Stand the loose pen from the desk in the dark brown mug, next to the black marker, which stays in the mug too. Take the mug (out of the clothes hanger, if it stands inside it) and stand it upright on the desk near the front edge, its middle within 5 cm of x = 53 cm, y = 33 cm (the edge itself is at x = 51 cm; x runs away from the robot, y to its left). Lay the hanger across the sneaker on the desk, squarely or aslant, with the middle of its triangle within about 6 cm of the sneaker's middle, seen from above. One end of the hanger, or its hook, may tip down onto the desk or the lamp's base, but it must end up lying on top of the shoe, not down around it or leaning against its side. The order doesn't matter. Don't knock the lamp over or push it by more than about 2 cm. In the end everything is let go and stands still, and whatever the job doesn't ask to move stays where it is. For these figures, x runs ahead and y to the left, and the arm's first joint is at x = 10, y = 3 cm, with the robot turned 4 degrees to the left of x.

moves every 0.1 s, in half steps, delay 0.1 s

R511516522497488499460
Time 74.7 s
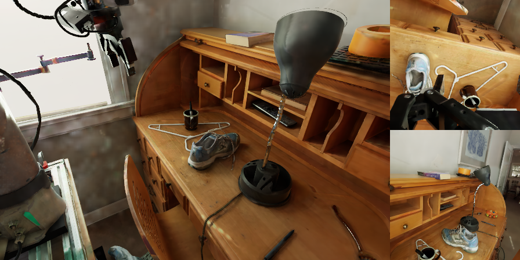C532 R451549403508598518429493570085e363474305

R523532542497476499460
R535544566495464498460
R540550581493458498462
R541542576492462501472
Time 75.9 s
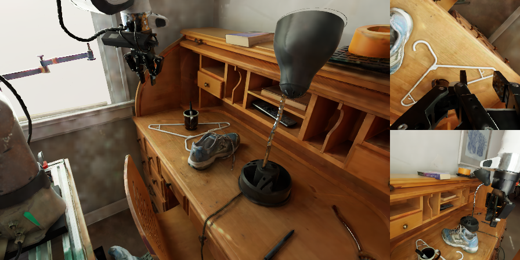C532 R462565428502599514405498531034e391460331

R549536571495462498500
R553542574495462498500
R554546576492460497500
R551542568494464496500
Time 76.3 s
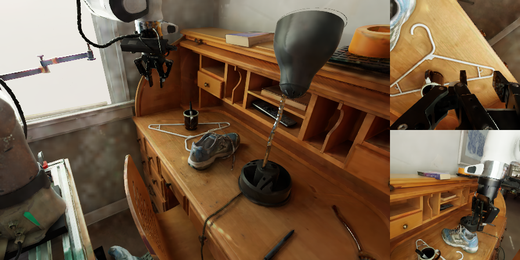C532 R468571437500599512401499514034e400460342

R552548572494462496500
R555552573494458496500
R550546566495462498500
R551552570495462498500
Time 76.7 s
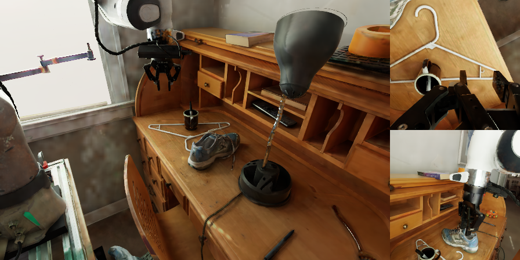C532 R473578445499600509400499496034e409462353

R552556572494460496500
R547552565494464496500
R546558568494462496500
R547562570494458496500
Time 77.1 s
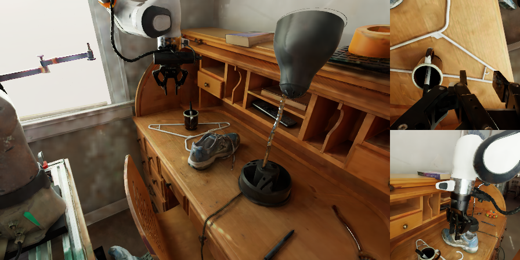C532 R478585453498600506402499478034e417466364

R542556563496462495500
R539558562497464497500
R534556558497466497500
R532550554497468497500
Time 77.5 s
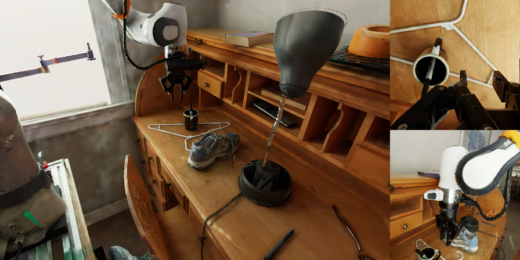C532 R483594460498600503408499462034e423472373

R528544549497472497500
R524530538499480496500
R521524531499482496500
R516520524499484496500
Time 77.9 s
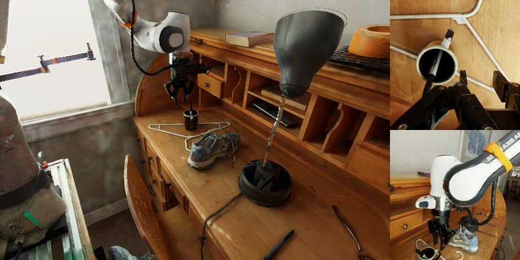C532 R485601465498600501413499451034e427478379

R515518522499486498500
R513518521499486498500
R512520519499488498500
R512520519499488498500
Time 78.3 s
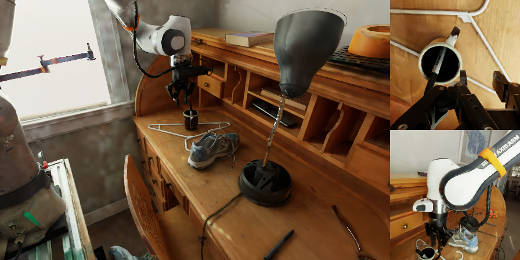C532 R486603467499600501415499447034e429480381

R512520519499488498500
R511514517499490498500
R510508513499492498500
R509504512501494497500
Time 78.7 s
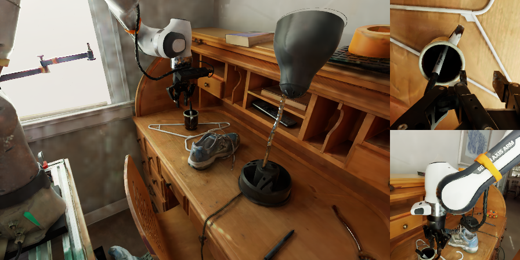C532 R486606468499600500417499444034e430482383

R508500510501494497500
R508500510
R507500508
R507500508
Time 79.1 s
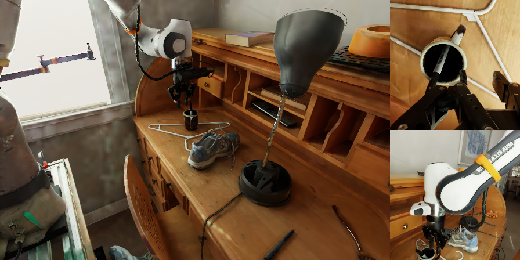C532 R487606469499600500418499443034e430482383

R504502505
R503502503
hold
hold
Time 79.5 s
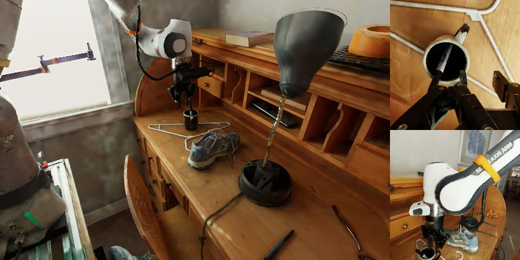C532 R487606469500600500419500442034e430482383

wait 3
R508528499
R514558499
R514556499
R513566499
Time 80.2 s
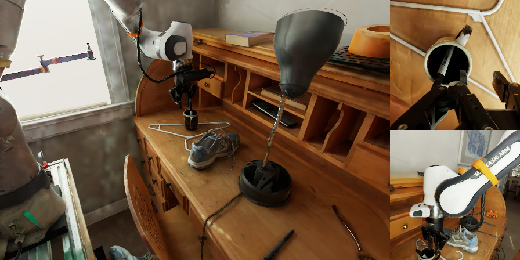C532 R489609469500600500419500442034e431484384

R510564503
R506554504
R504546505
R501532504
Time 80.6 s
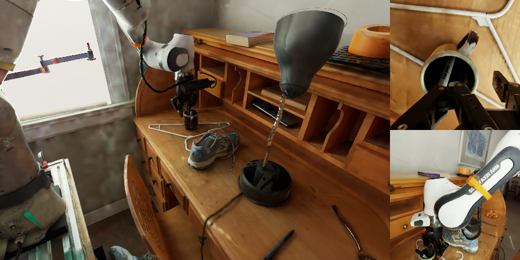C532 R490619469500600500419500442034e434488387

R501520504
R501510504
R501504502
R501500502500500500466
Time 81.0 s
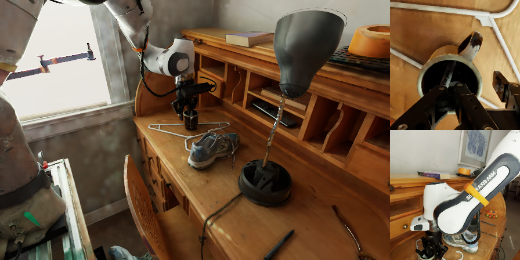C532 R490622469500600500419500442034e435490389

R500500500500500500466
R500500500500500500469
R500500500500500500479
R500502500498500501488
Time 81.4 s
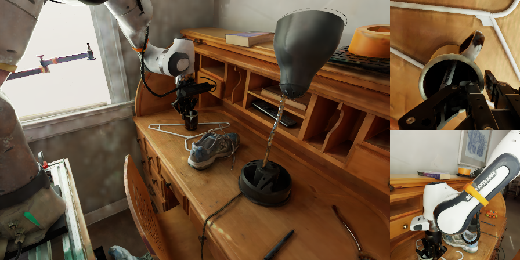C532 R490622470500600501419500442010e435490389

R499504496498500501493
R494468496498500501493
R491430495498500501493
R491432493
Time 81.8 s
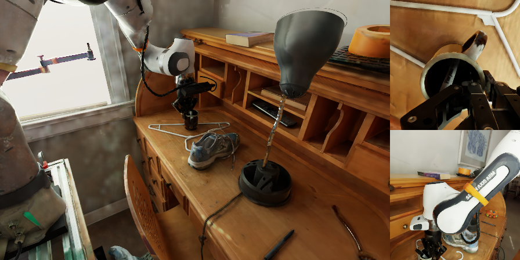C532 R490622470500600501419500442008e435490388

R493436492
R493448492
R494462490
R491470488
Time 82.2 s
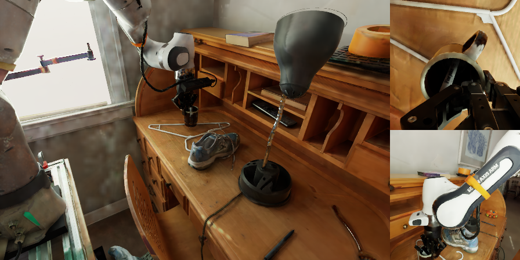C532 R490617471500600501419501441007e434488387

R491472488
R494472490
R494478491
R495486493
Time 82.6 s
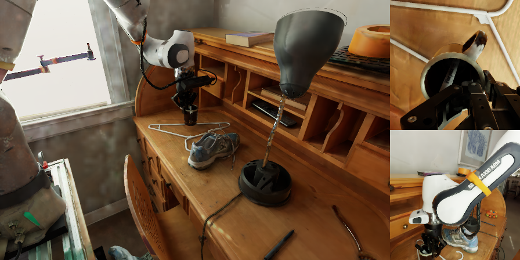C532 R490615470500600500419500441007e434487386

R495496493
R497504497
R499506498
R501506502
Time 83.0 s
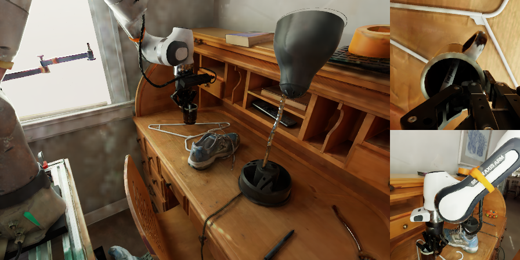C532 R489613469499600500419499441007e433486385

R502502506
R503502507
R503502507
R505502507
R505502507
R505502507
R478496494502490499493
R453490480502478499493
R428494464502466499493
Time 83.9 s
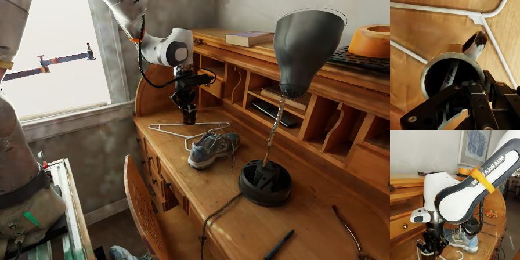C532 R488613469499600500420499440007e432485385

R413496448500460500493
R418498444499462498493
R419498437501462497493
R419500435501460497493
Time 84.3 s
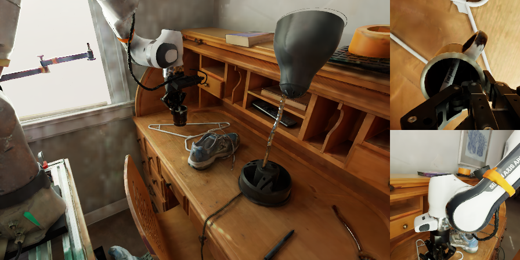C532 R477614465499600499430499428007e429481382

R426498439502462499493
R424496438502460499493
R423494436501460497493
R433492440501464497493
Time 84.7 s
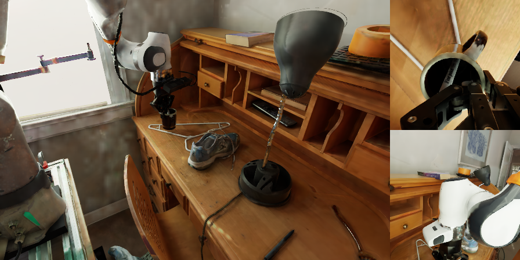C532 R465616458498600499444498417007e425476378

R436494441501464497493
R443494447501466497493
R455496456504472499493
R463500461504476499493
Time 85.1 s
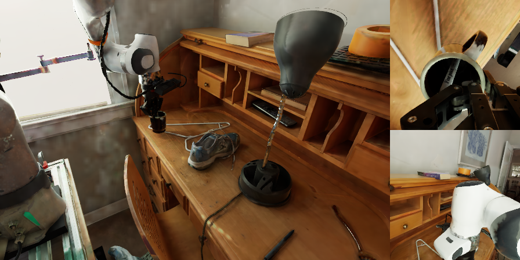C532 R455617452499600499458498409007e421473374

R472504466504478499493
R477504470501482497493
R487508477501484497493
R492508484501484497493
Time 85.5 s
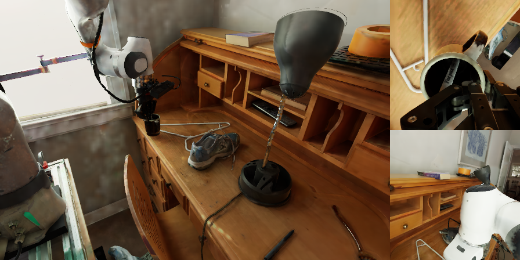C532 R450619448499600499466498406007e420471373

R496508489504486499493
R500510494504486499493
R502512495502488499493
R506514498502488499493
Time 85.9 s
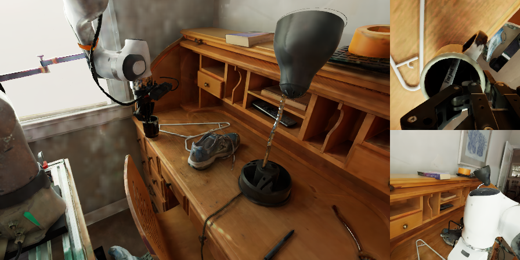C532 R449620447499600499470499405007e420471373

R508514499502490499493
R506512500502492499493
R506510500502492499493
R506506500502494499493
